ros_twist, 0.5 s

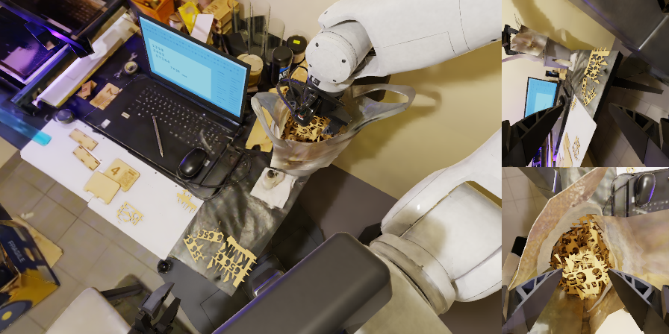R 287 -296 253, 0 0 -100, 97 26 0, 74. L 161 208 91, 38 -79 -48, -44 31 -84, 88. Camera 113 7 848, 26 -19 -95, -59 -81 0

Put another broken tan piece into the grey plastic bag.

right_twist: {linear: {x: 0.000, y: 0.000, z: -0.034}, angular: {x: -0.01, y: 0.00, z: -0.01}}
right_gripper: {position: 0.089}
left_twist: {linear: {x: -0.044, y: -0.010, z: -0.014}, angular: {x: 0.03, y: -0.15, z: -0.13}}
left_gripper: {position: 0.088}
